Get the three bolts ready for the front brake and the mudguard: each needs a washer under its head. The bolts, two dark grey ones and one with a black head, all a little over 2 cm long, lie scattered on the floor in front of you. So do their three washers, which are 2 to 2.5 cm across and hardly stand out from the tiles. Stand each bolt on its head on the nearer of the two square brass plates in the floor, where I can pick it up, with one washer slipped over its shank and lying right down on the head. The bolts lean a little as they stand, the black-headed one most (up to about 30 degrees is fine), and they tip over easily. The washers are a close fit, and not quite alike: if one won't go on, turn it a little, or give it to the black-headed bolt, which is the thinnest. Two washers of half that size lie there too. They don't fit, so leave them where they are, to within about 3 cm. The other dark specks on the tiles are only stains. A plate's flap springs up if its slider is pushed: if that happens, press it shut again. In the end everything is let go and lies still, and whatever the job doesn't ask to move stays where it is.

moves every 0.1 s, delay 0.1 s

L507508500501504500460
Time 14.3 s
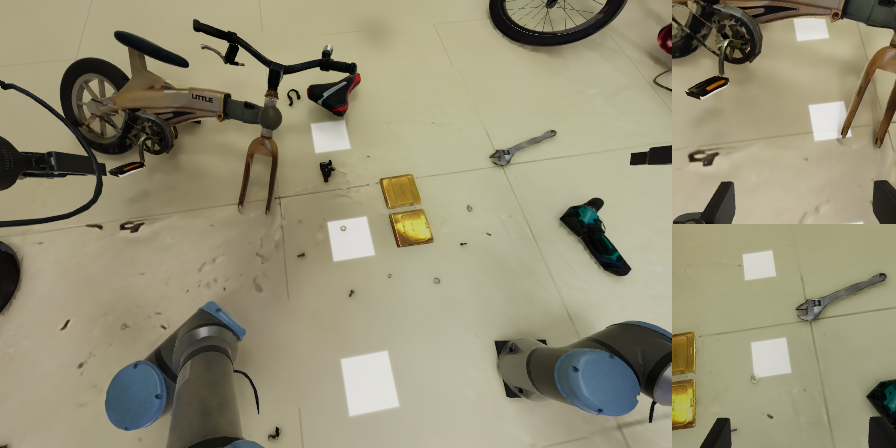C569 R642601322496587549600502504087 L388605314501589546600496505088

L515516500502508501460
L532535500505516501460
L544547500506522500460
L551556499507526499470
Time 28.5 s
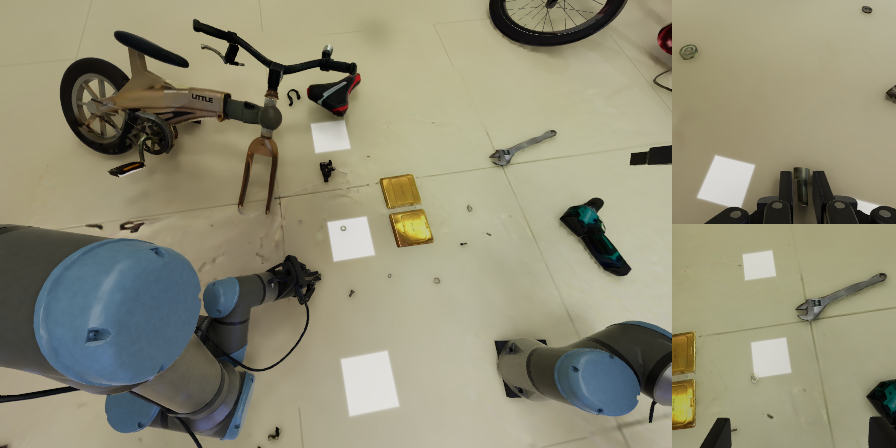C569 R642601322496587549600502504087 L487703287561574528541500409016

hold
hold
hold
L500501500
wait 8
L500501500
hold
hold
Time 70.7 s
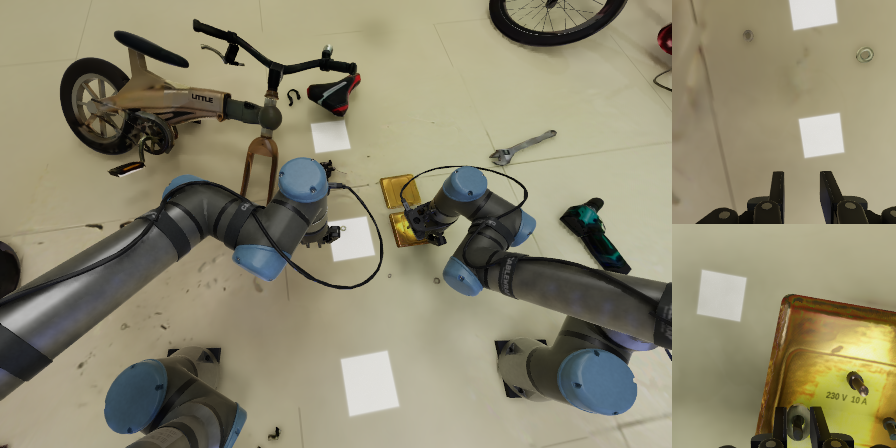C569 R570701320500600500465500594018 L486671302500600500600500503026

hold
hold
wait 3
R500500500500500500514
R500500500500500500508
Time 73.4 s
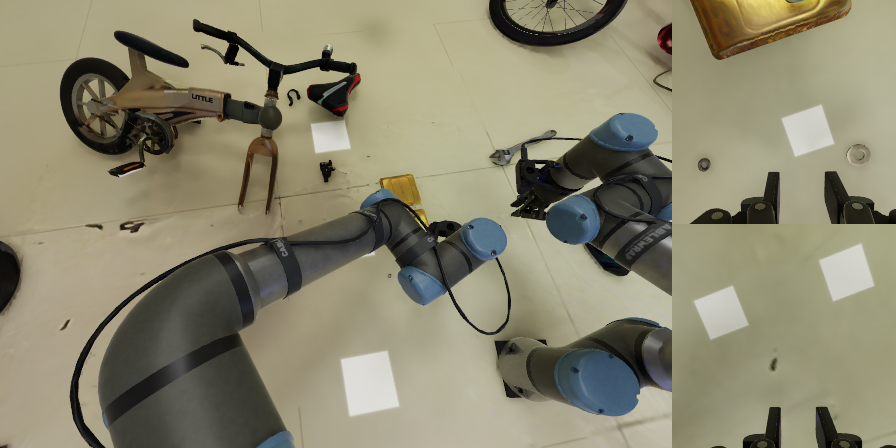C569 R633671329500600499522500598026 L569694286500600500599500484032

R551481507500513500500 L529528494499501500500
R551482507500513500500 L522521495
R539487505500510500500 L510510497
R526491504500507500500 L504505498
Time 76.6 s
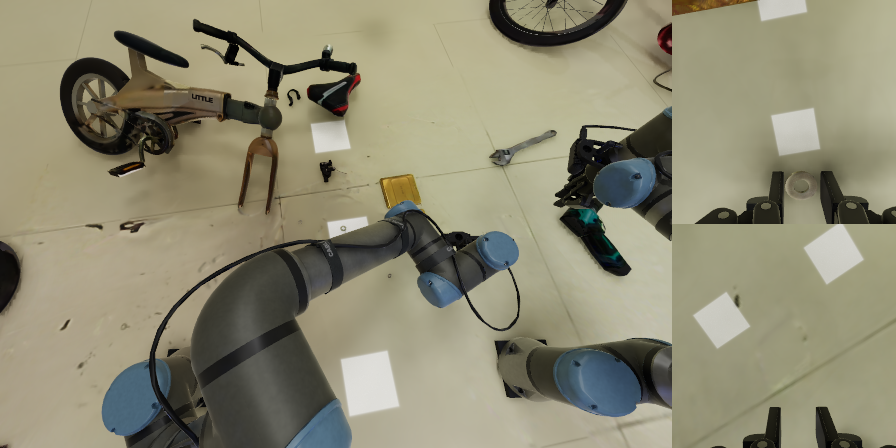C569 R653663332500600499540501592026 L578705285500600499600500501027

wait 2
L500500500500500500494
L500500500500500500494
L500500500500500500495
hold
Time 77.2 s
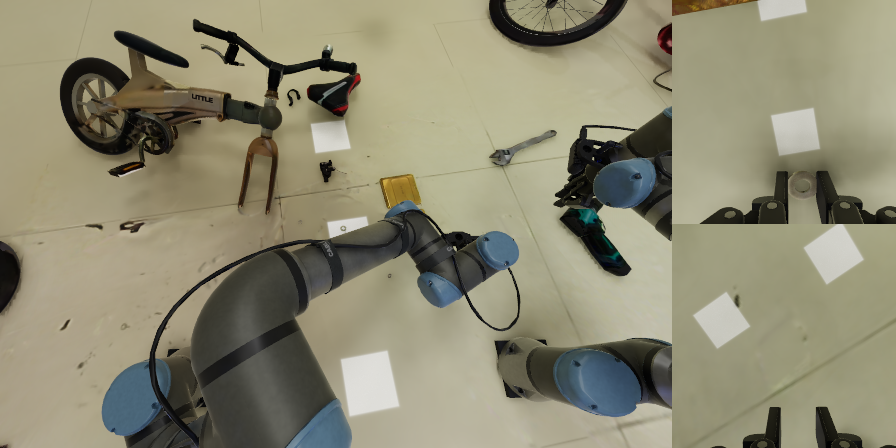C569 R653663332500600499540501592026 L578705285500600499600500501021

L500500500500500500489
L500500500500500500489
L500500500500500500490
hold
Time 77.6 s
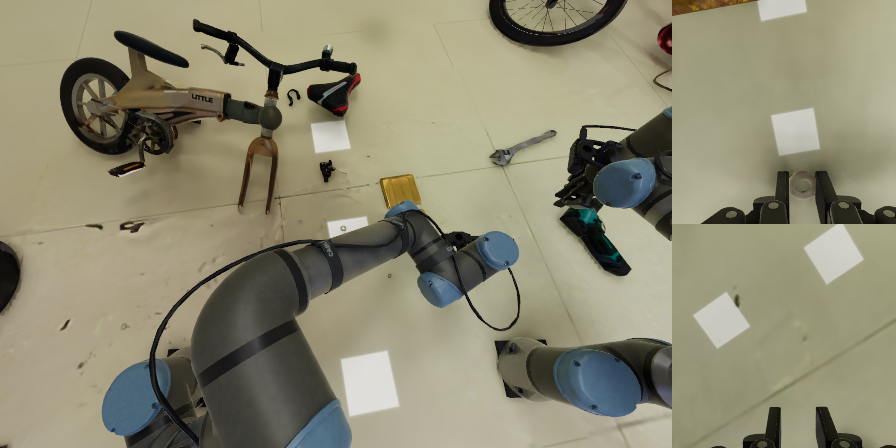C569 R653663332500600499540501592026 L578705285500600499600500501020

L500494500
L500488500
L495477512505493501490
L492470525510487500490
L483472548519474503490
L477478562523467505490
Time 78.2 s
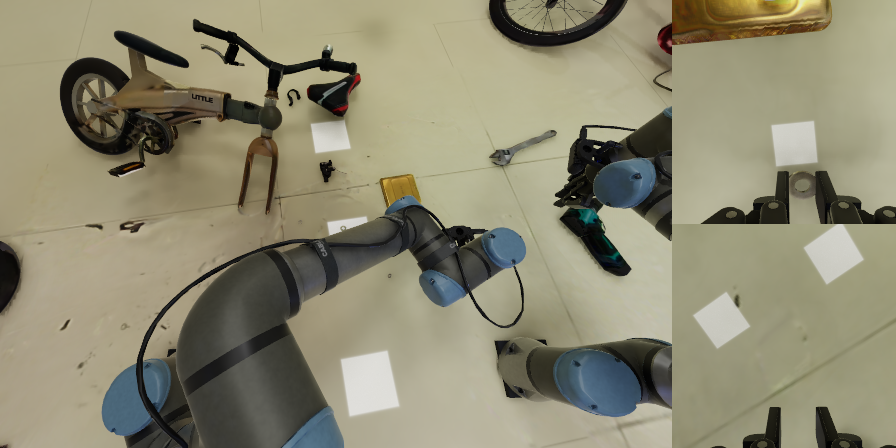C569 R653663332500600499540501592026 L575696292498600510599501515020

L474484569525464508490
L474489566522467509490
L480498552514478507490
L484505541508487504490
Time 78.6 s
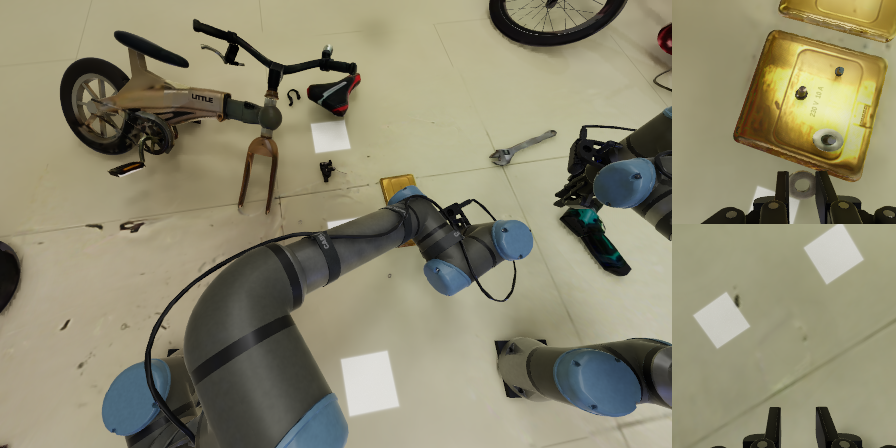C569 R653663332500600499540501592026 L566692316478592533584500554020

L491509524502497501490
L494507516
L498503507
L499502502
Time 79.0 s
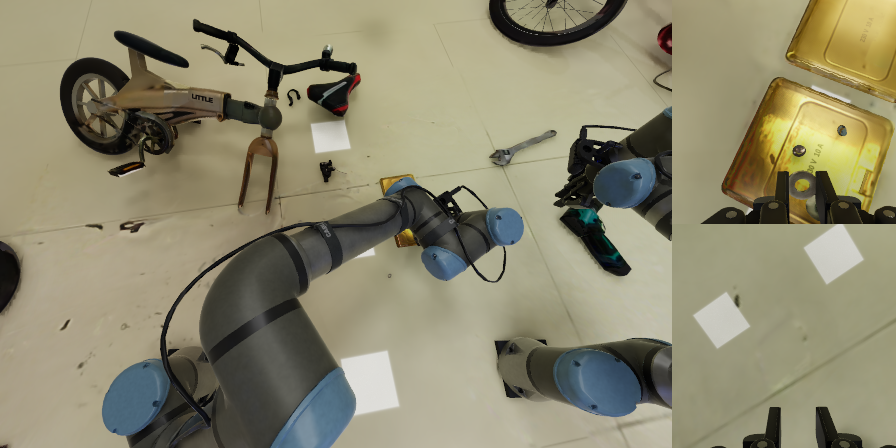C569 R653663332500600499540501592026 L563694323477591534582500557020

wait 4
L499503502
L497504505
L494507509
L492507511
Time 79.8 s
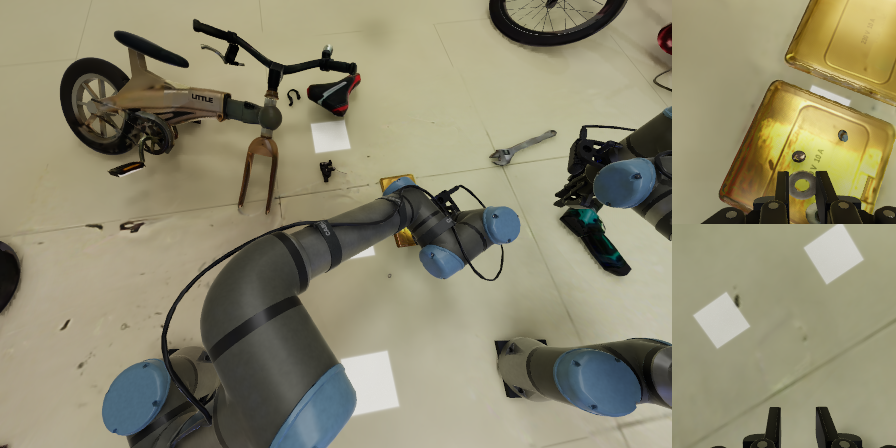C569 R653663332500600499540501592026 L562695324477591534582500557020

L493507509
L496504506
L498502502
hold
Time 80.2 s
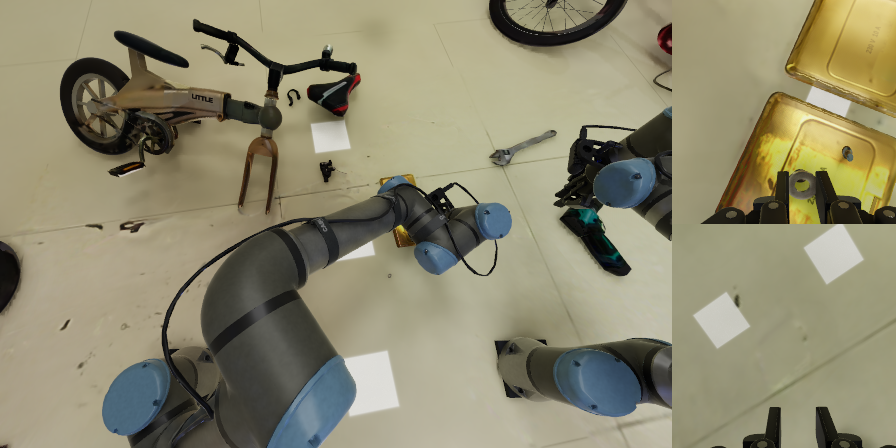C569 R653663332500600499540501592026 L561697327477591533582500557020

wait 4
L499500501
L499501502
L499502501
hold
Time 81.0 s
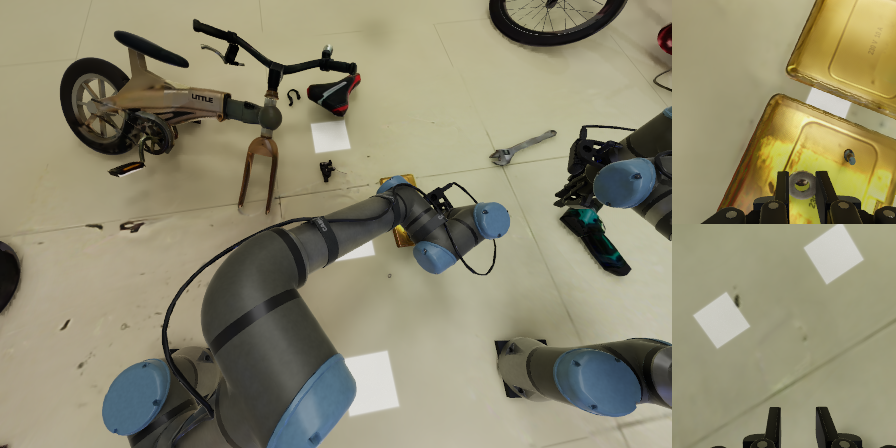C569 R653663332500600499540501592026 L560698327477591534582500557020

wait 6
L500502500
L500503500
L500502500
hold
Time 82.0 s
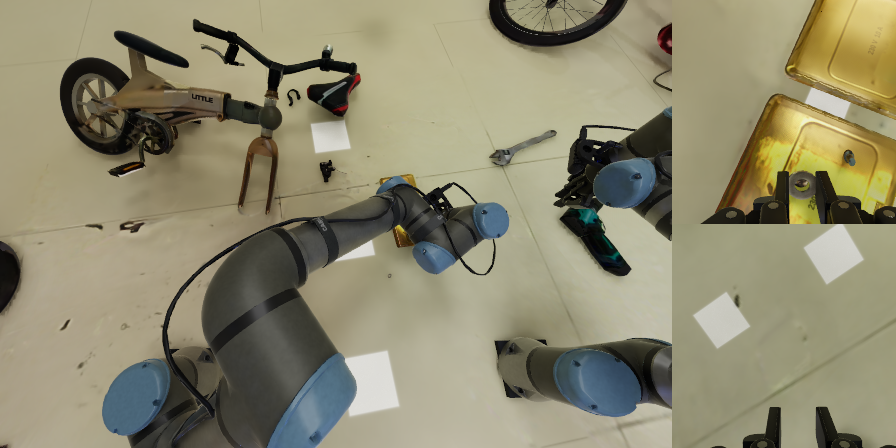C569 R653663332500600499540501592026 L560698327477591534582500557020

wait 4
L500500500
L500498500
hold
hold
L500499501
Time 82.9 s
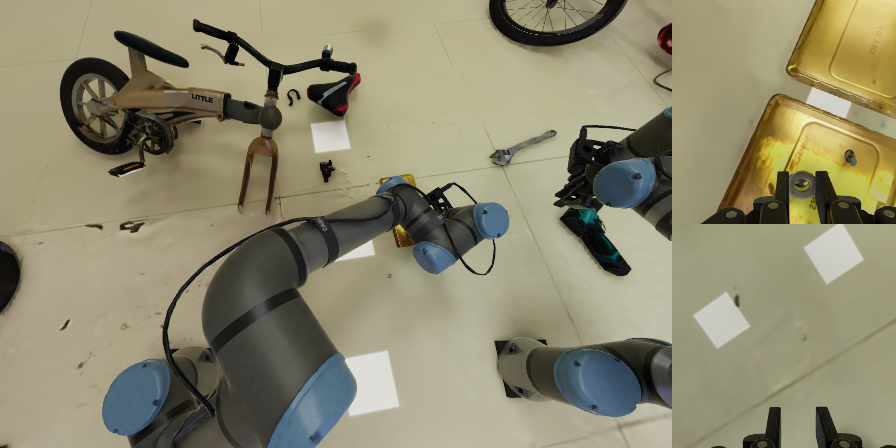C569 R653663332500600499540501592026 L560698327477591533582500557020

L499499501
L499499502
L499499502
L499499502
L499499502
L499499502499500499490
L500500501
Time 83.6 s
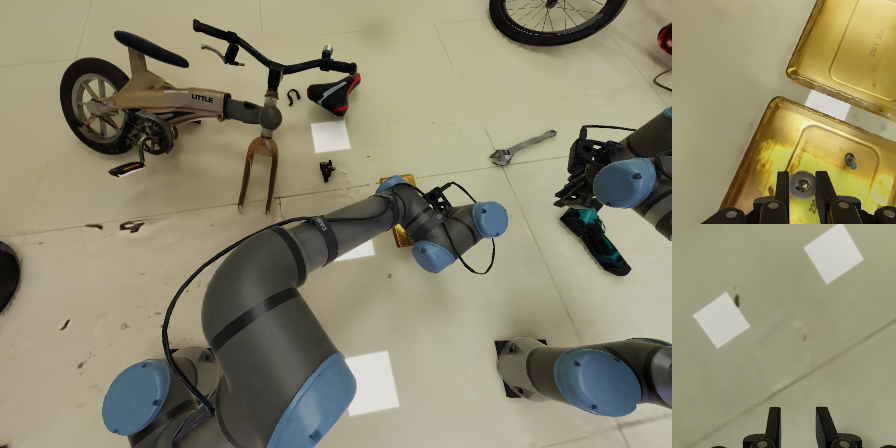C569 R653663332500600499540501592026 L560698328477591533582500557020

L500501500497500498490
L500501500496500497490
L500502500495500496490
L500502499495500497490
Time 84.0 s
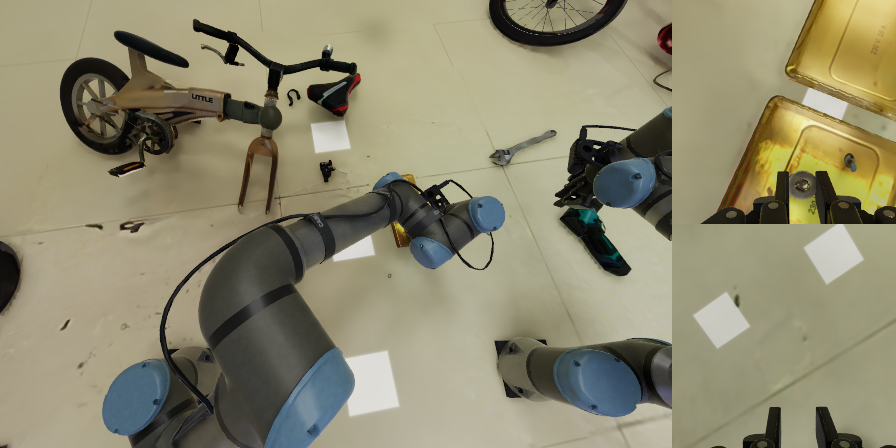C569 R653663332500600499540501592026 L560699328480593529582500557020

L500502499496500498490
L499501499497500498490
hold
hold
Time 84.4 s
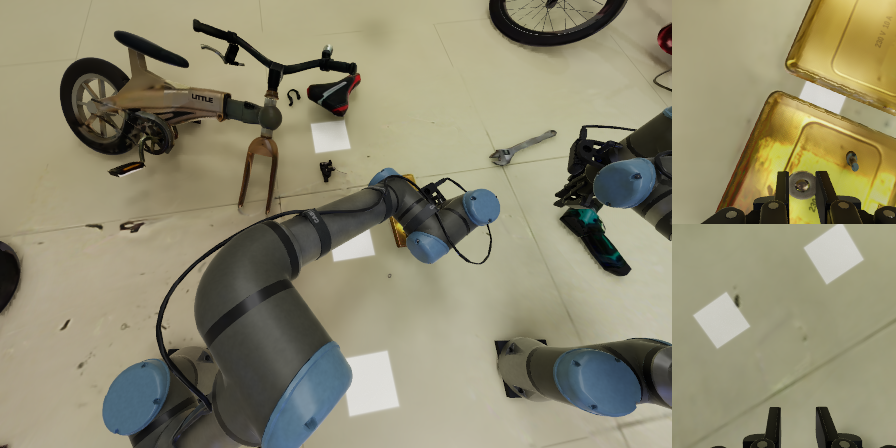C569 R653663332500600499540501592026 L559699328482595526582500557020

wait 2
L500500500
hold
L501501500494500496490
L501502500489500492490
L500503500484500489490
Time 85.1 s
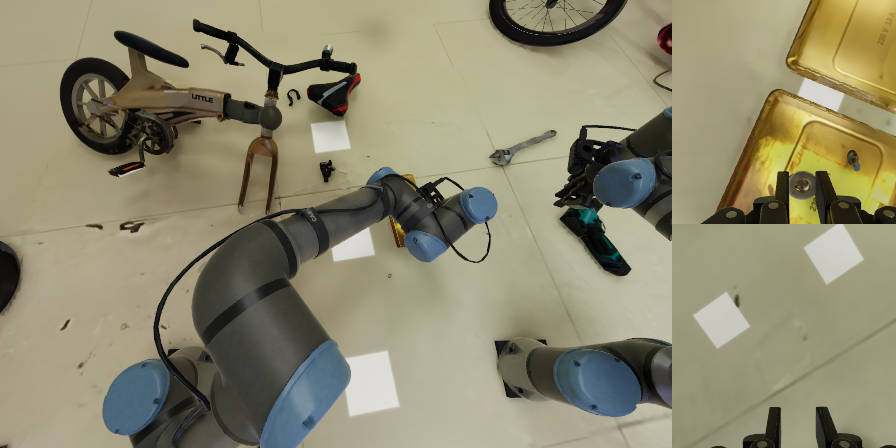C569 R653663332500600499540501592026 L560700328487597519582500557020

L500502500484500489490
L500502500486500491490
L501502500489500493490
L501501500494500496490
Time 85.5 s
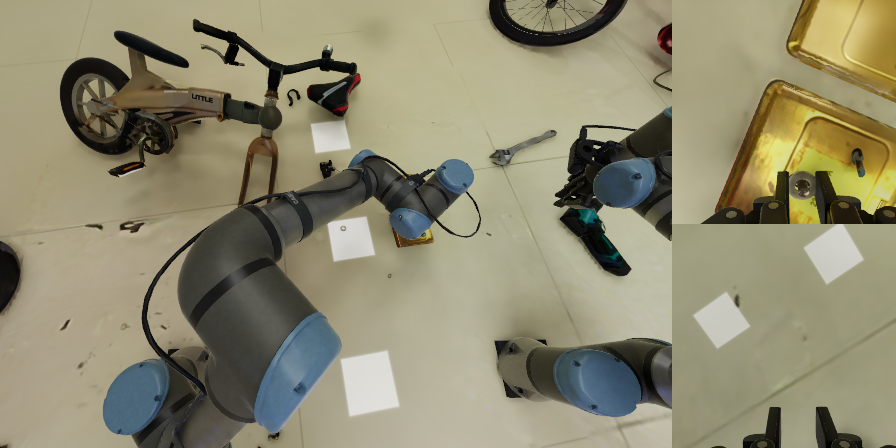C569 R653663332500600499540501592026 L560701327498600502582500557020

L500501500498500498490
L500502500
hold
hold
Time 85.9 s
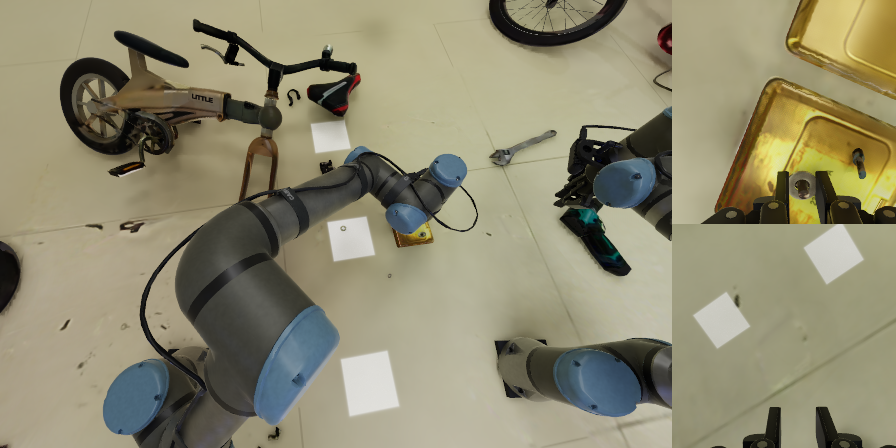C569 R653663332500600499540501592026 L560701327500600500582500557020

hold
hold
L500501500500500500514
L500501500500500500507
L500501500500500500507
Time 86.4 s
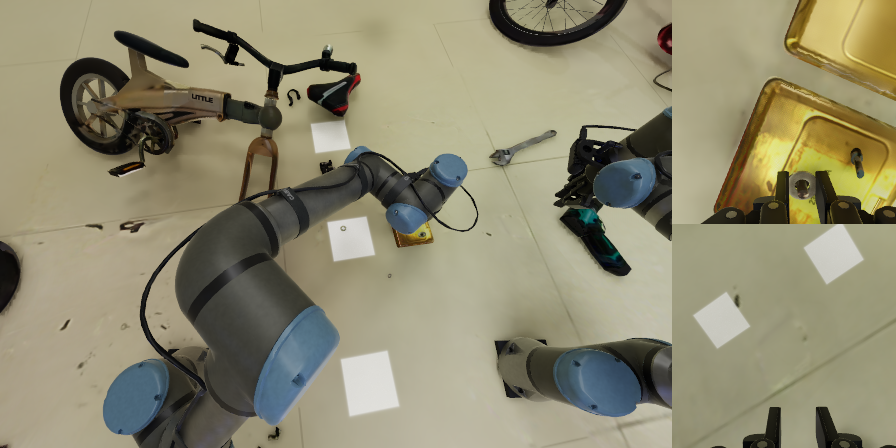C569 R653663332500600499540501592026 L560701328500600500582500557029

hold
L500495500
L499489500
L488477500500494500505
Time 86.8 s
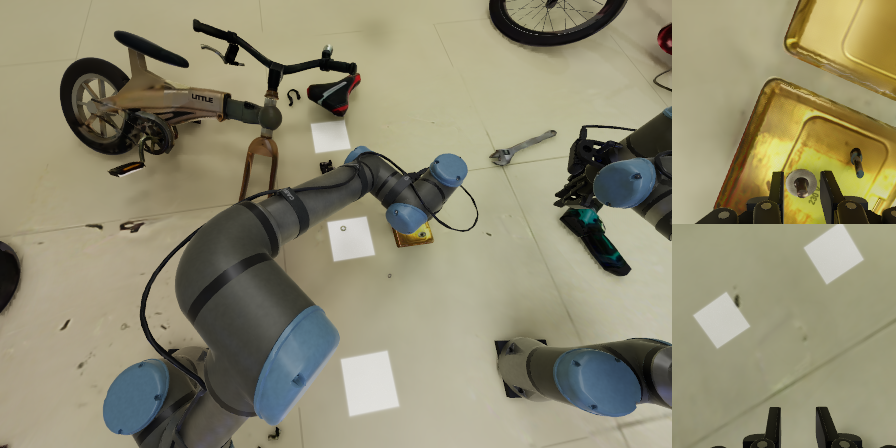C569 R653663332500600499540501592026 L559699327500600500582500557027

L478468500500488500505
L457472500500473500505
L444481499500463500500
L434491499500453500500
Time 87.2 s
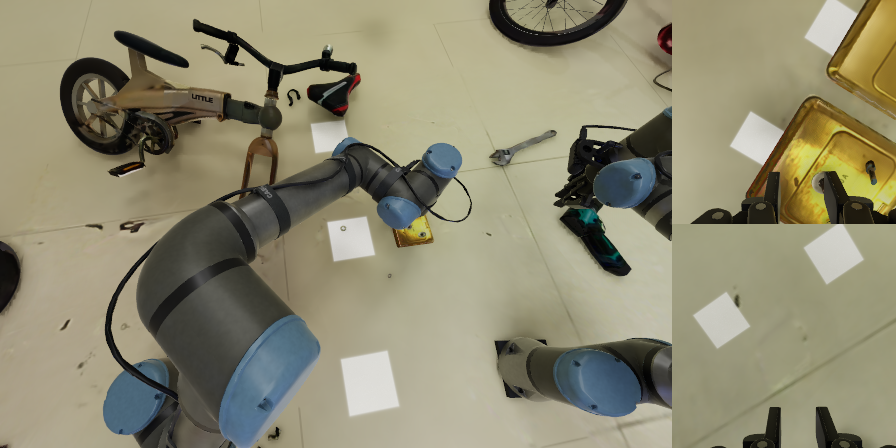C569 R653663332500600499540501592026 L544691327499600500558500582032

L433494499500451499500
L436503499500455499500
L439509499500460499500
L448521499500474500500
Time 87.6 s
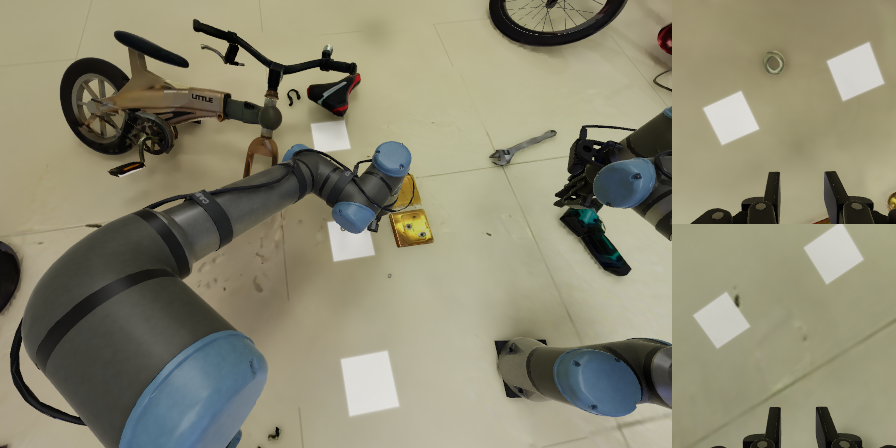C569 R653663332500600499540501592026 L523692327500600500512500599032

L453528500500483500500
L467526500500493500500
L477518500500495500500
L490508500
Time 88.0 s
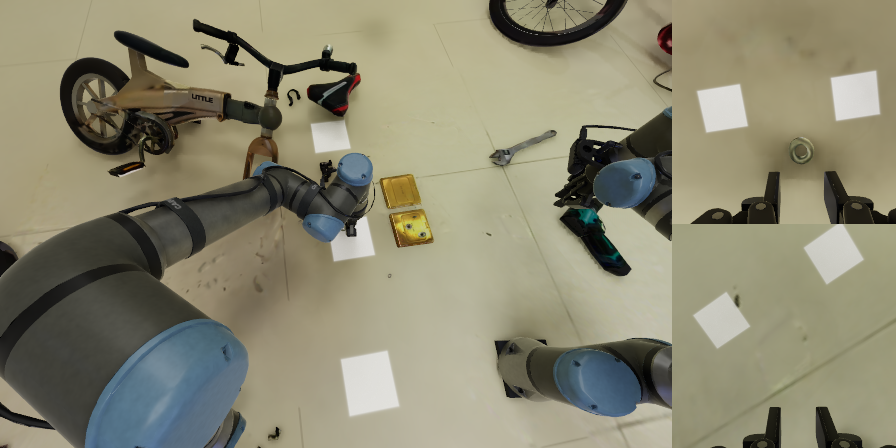C569 R653663332500600499540501592026 L510701326500600500496500600032

L496503500
hold
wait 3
L496503500500500500493
L493507500500500500493
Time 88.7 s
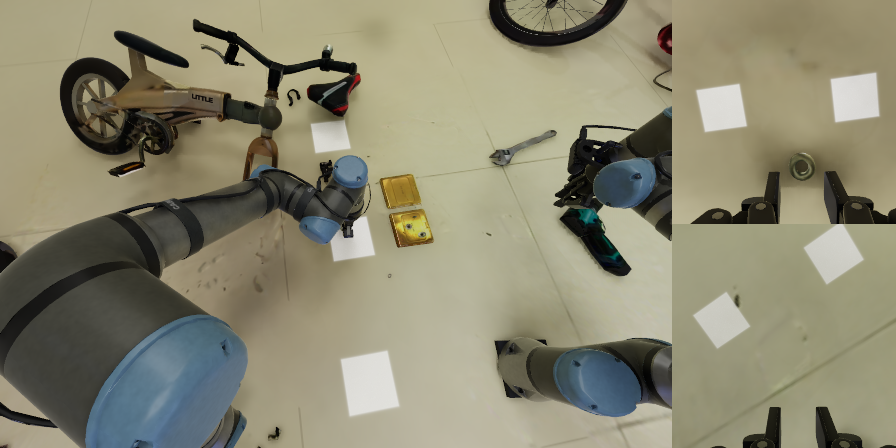C569 R653663332500600499540501592026 L509702326500600500495500600032

L493508500500500500494
L496507500
L498505500
L499504500
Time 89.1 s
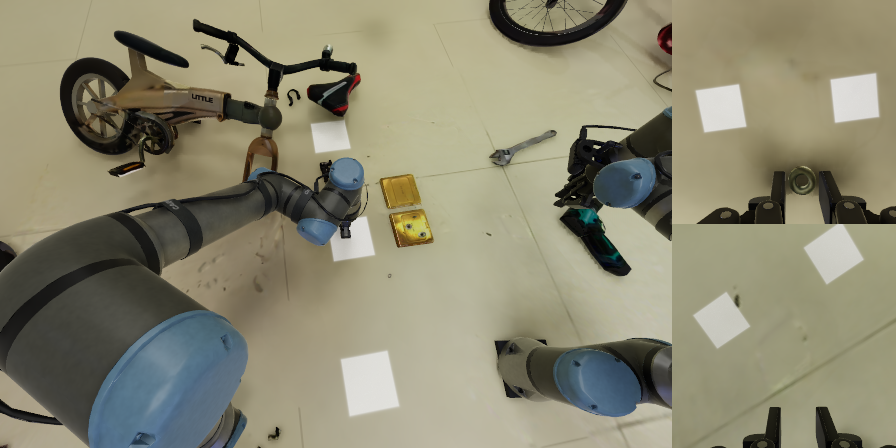C569 R653663332500600499540501592026 L507704326500600500495500600025

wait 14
L500501500
hold
hold
hold
